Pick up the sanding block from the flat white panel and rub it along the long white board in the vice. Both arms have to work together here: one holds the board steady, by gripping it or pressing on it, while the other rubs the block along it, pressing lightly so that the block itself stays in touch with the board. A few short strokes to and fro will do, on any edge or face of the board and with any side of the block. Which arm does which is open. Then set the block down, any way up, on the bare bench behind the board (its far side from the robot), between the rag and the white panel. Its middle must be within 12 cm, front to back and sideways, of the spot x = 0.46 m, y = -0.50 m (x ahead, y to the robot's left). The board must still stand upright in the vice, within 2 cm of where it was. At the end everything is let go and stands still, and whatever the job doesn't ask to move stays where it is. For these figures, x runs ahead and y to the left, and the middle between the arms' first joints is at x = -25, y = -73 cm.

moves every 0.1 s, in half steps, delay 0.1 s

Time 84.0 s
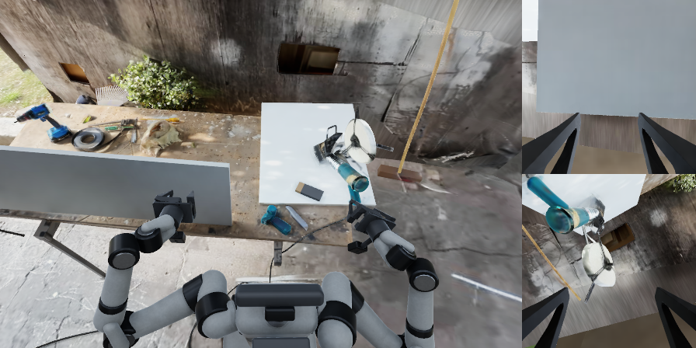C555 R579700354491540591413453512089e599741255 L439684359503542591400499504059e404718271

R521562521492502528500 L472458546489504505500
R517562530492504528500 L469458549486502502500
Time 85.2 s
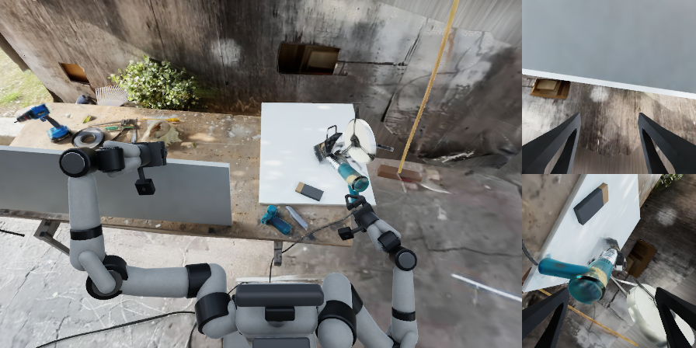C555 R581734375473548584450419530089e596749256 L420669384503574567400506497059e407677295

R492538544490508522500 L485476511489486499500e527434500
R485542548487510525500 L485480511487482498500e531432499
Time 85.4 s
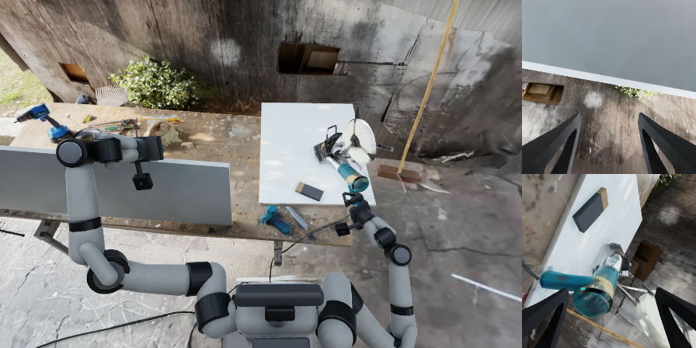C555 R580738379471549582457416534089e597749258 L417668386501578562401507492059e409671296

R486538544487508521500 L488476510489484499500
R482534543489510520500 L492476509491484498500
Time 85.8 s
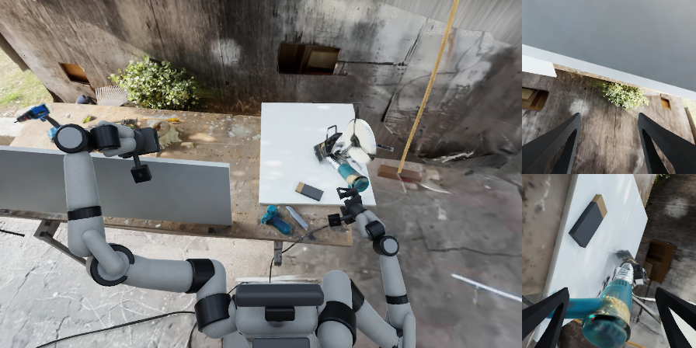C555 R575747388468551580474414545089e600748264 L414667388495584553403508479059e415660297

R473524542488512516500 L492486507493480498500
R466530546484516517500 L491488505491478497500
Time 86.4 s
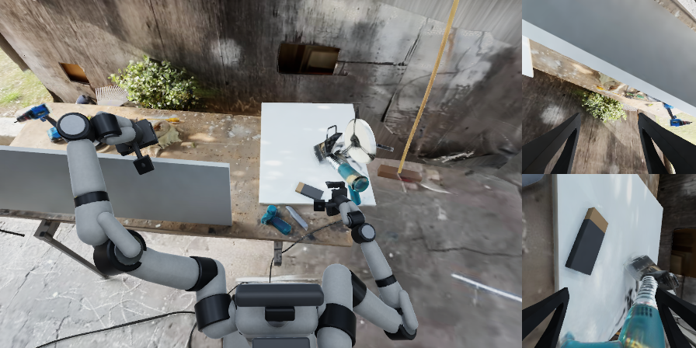C555 R565756400470558576498421561089e604745277 L410667389490590542410510458059e424651300

R458504527485516505500 L493496498494478500500
R448508528480522504500 L493496498494474500500
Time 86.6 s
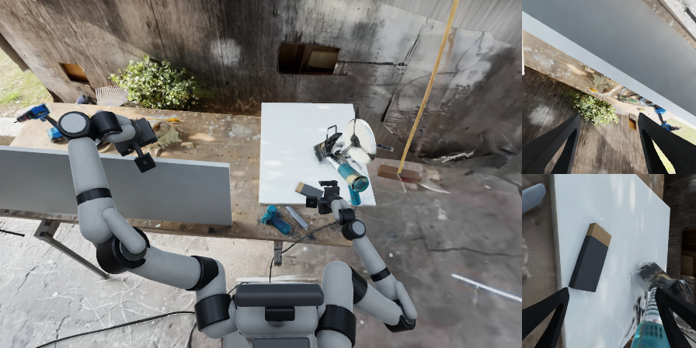C555 R560758403472562573504424565089e604744283 L409667389488591539414510451059e427648300

R449500519485514505500 L494496495494480500500
R454490520485518498500 L496502495494478500500
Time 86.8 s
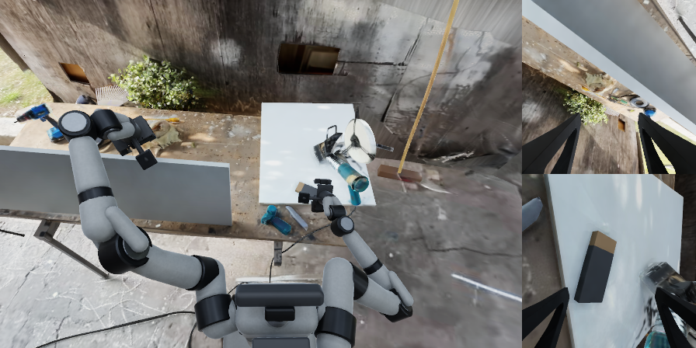C555 R553760404475567570509430570089e603743291 L408667389485592536418509443059e429647300

R447500518475526493500 L490504495492468500500
R453496510483512499500 L494502495494480502500
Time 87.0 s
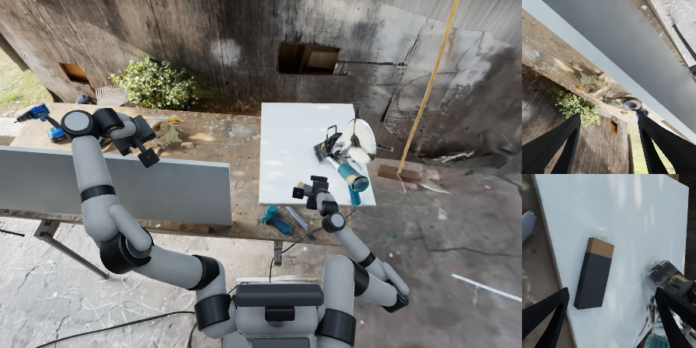C555 R549761406482572567514435575089e601741298 L407667389483593533424509436059e430645299

R472480517489512493500 L498500494496482501500
R466498510478520484500 L493502492496472499500
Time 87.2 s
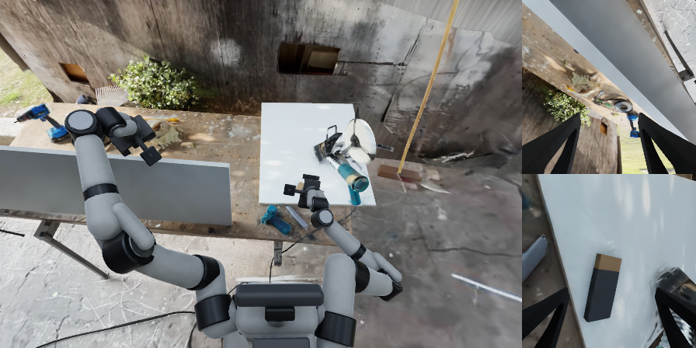C555 R545760407486576564517439577089e598739306 L406668388481593530429507430059e432644299

R445504504470516482500 L491504490494466500500
R462480518477516480500 L495504489494466502500
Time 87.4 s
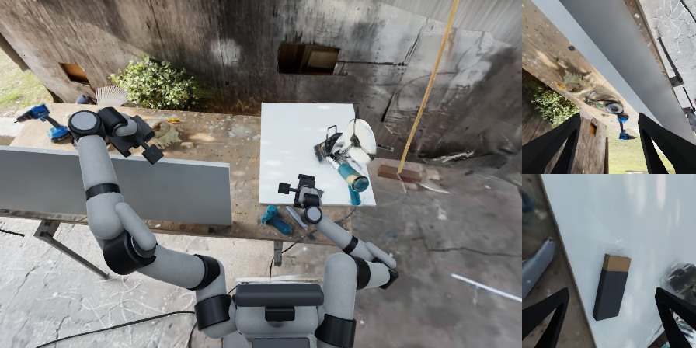C555 R540763406495584554518447583089e595734314 L405669388478594526437507423059e434642298

R477482521477514478500 L495504489494466502500
R477494515474508476500 L495504491494466502500
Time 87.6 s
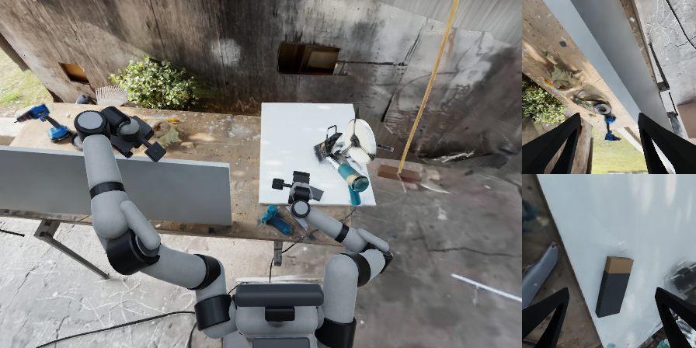C555 R537761408505588547519453586089e590726324 L404670387475595521447505415059e436641298

R488502516474508475500e441408562 L495504489495464504500e509490489
R495508518474506475500e435412553 L494506487495464504500e504492486
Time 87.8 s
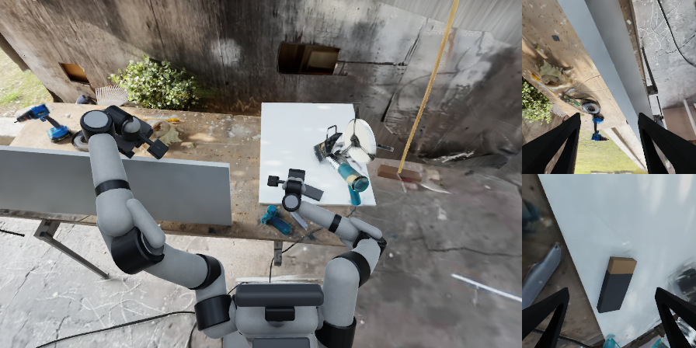C555 R535763408514592537517461591089e584718330 L403671387472595516458504409059e438639298

R502504529474504475500 L495504489497468505500
R507510531472500475500 L495502489497466505500
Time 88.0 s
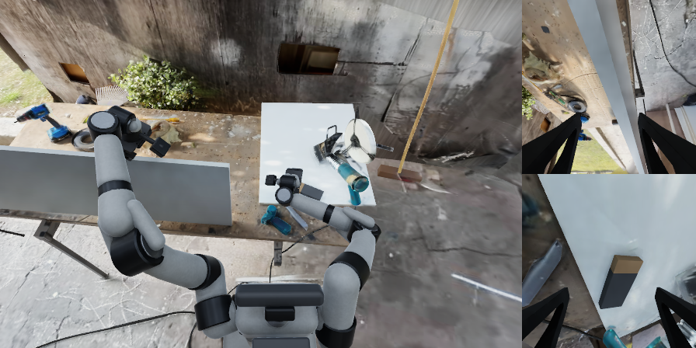C555 R536764411523593527516469594089e578710336 L402672386470595512470502405059e439639297

R514522531472498475500 L497500489498468507500
R516530524473498479500 L495502489497470505500e498498494
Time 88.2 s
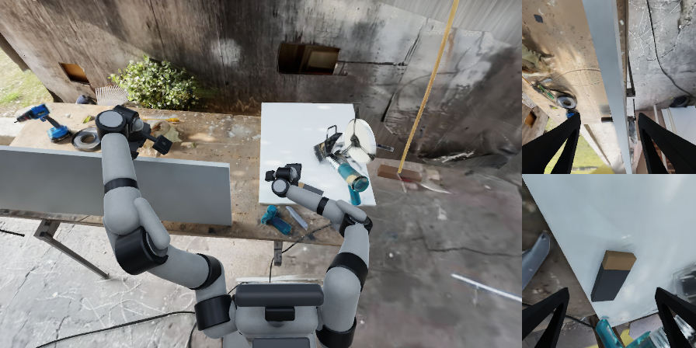C555 R538764415532593519514476596089e571706339 L401672385467594508481502402059e441638297

R511524515479498485500e443474517 L498502492499480502500e483504493
R508518514485498492500e450472513 L501500496498492501500
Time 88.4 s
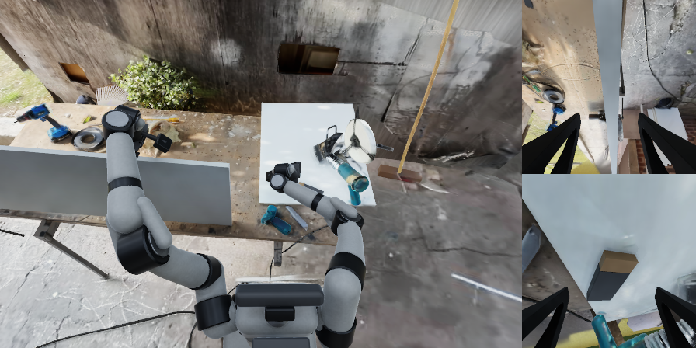C555 R540768417538592510512485598089e565705341 L400672385465593504491501400059e442637297

R509506522491498492500 L501498496
R510508518491498492500 L501498496
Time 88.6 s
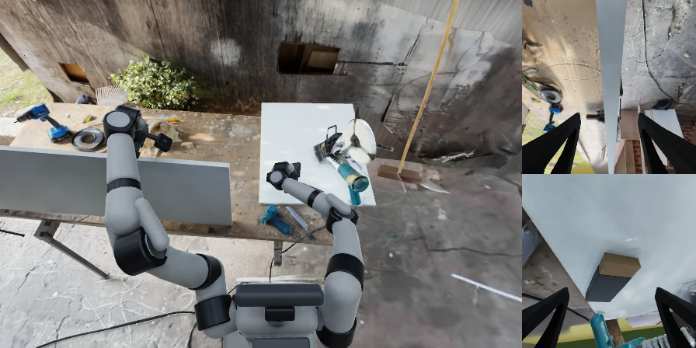C555 R541770418541591506510489599089e560703342 L400673384465594503493501400059e441638297

R507512510492498494500 L501496498e485504492
R505510509493500496500e462486505 L501496498e483506493
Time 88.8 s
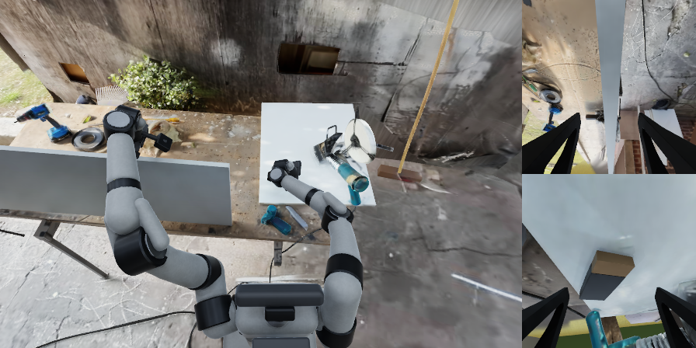C555 R542770420543590504509491599089e557702343 L400672384465593503493501400059e440638296

R506510507493500496500e457482504 L501500496
R507506510496498493500 L500500494
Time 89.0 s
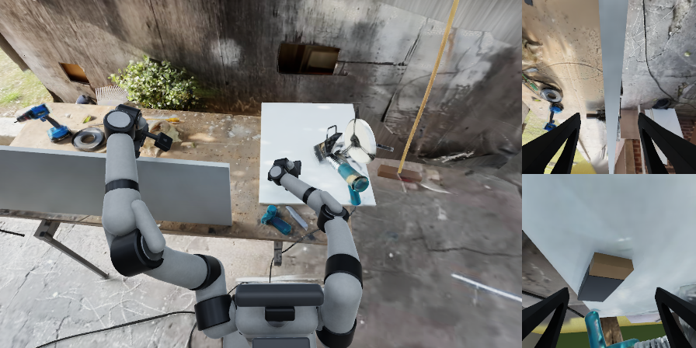C555 R543772421544590501510495599089e554701343 L400672385465593503493501400059e439638296

R503504511496498495500 L501500496
R502506506495498497500 L501500496
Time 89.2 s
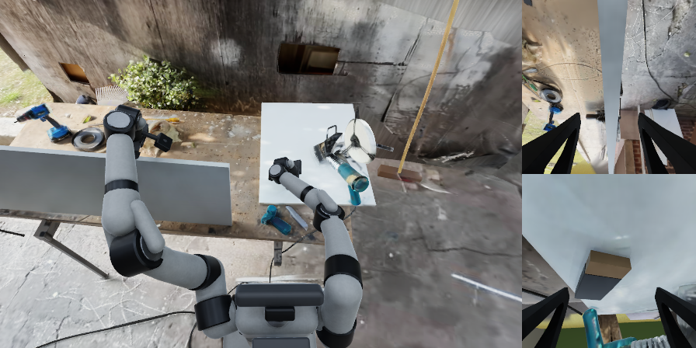C555 R543772422546589500508496600089e550700343 L400673385465594503493501400059e439639296

R504506501e477494501 L501498496
R503508497e483494499 L501498496
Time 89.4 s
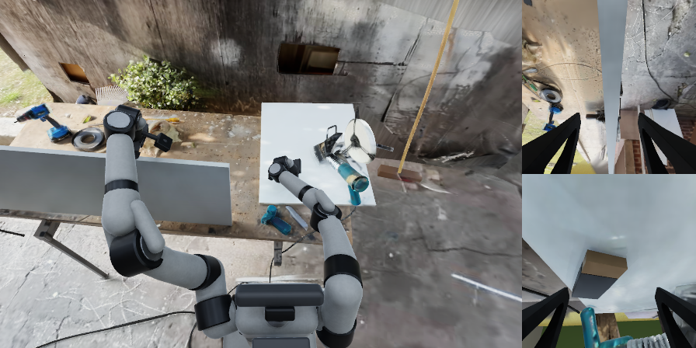C555 R543772423546589500508496600089e549700343 L400673385465594503493501400059e439639296

L501498496
L501498496
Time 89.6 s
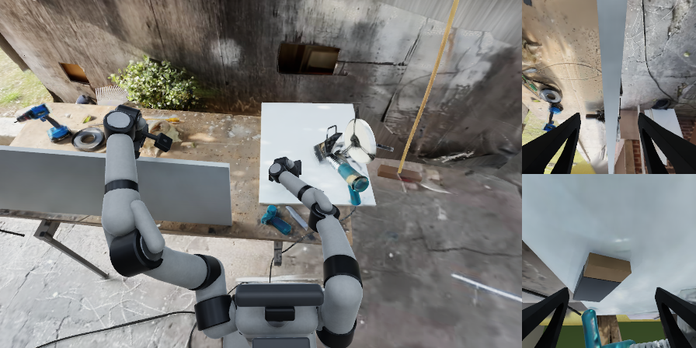C555 R544773422546589498508498600089e547700343 L400673385465594503493501400059e439639296

L501498496
R504500501
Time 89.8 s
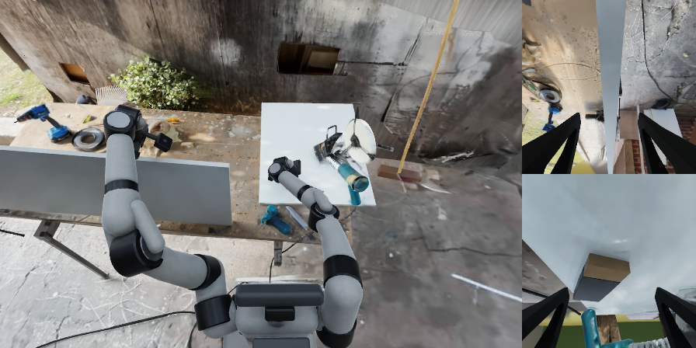C555 R543773423546589498508498600089e547699343 L400673384465594503494500400059e439639296

hold
hold
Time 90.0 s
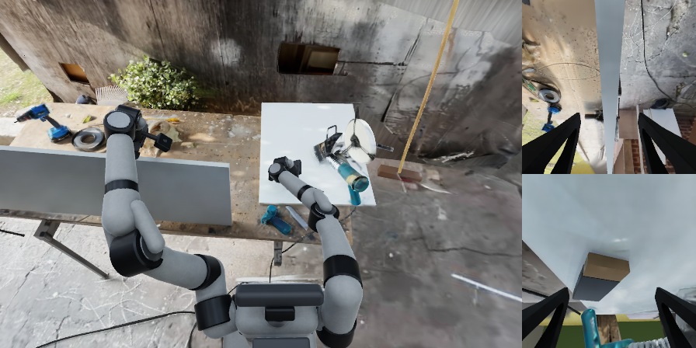C555 R544773423546589498508498600089e547699343 L400673384465593502494500400059e439639296

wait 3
R511510488 L498516501
R518518478 L496530501
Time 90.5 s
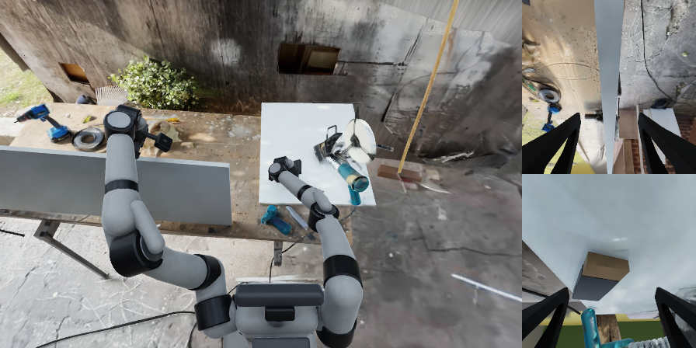C555 R543773422546589499507498600089e547699343 L400673384464593502494500400059e439639296

R520516482 L496526501
R525518492 L494518500502498499496
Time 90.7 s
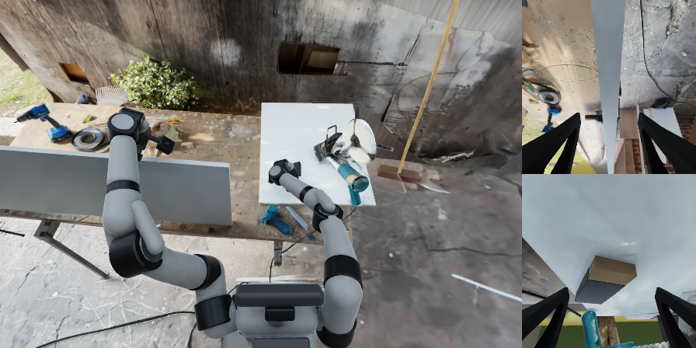C555 R544775421546589499506498600089e550700343 L401676384464593501493499400059e439638295

R517522495e496500499 L494514502
R513526494e491500498 L496516501e488504493
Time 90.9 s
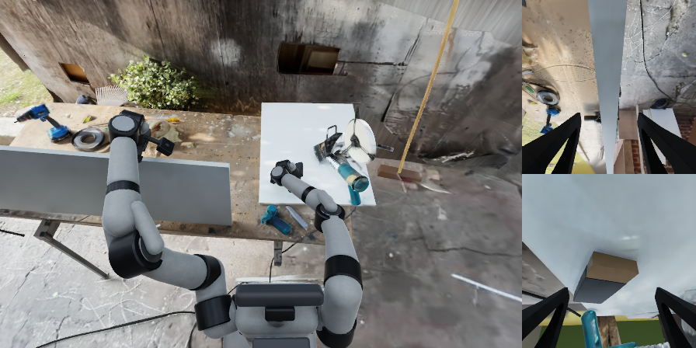C555 R546776420546589499507497600089e551700343 L400677384464593502494499400057e438638295

R514518498 L496516501e486506494
R502512499 L498514501
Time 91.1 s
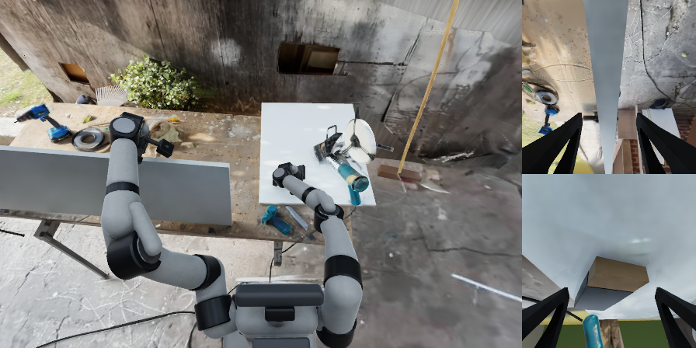C555 R548778419547588498508498600089e551700343 L400678384464593501494499400055e438639295

R499512498 L503508503
R505516496 L501506504502502499495
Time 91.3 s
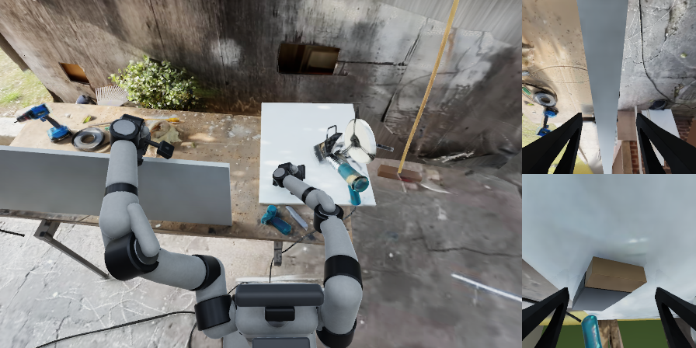C555 R549779420547588499508497600089e550700343 L399680383464593501495499400055e437639294

R508518498 L499510502502502499495
R508514498 L499510502
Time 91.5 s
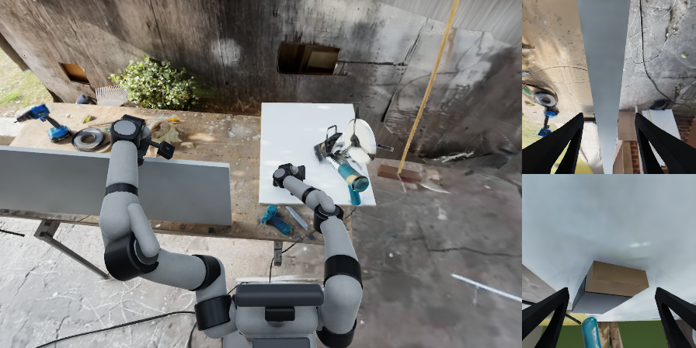C555 R549780420547588499507497600089e551701343 L400681384464593501494499400051e436639294

R505508496500500500460 L499504502502500499460
R501504498500500500460e492496500 L497500503502500499460
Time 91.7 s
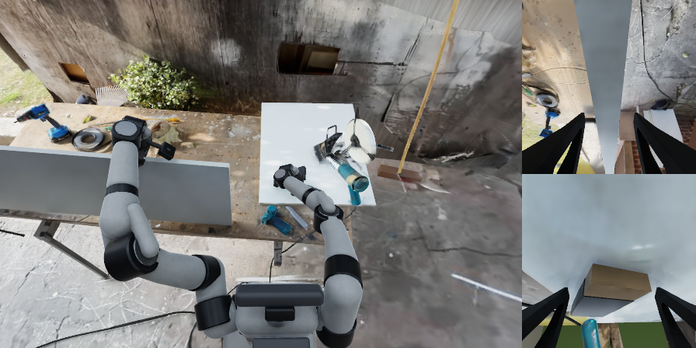C555 R549781420547588499508497600089e551701343 L400681384464593502493499400050e436639294

R499504498500500500460e489496499 L499500502502500499466
R501502498500500500460 L499500502502500499485
